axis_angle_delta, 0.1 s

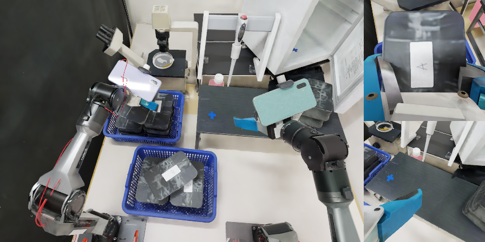R 324 -203 325, 77 19 -61, 35 -93 15, 108. L 421 201 256, 63 -12 -76, -29 -95 -9, 119. Camera -81 7 915, 53 3 -85, 6 -100 0

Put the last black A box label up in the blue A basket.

right position: 3.4 -7.4 -0.8; rotation: 0.07 0.04 -1.00 13.7; gripper: 10.9
left position: 3.1 3.8 -3.3; rotation: -0.66 0.44 0.61 13.3; gripper: 10.1
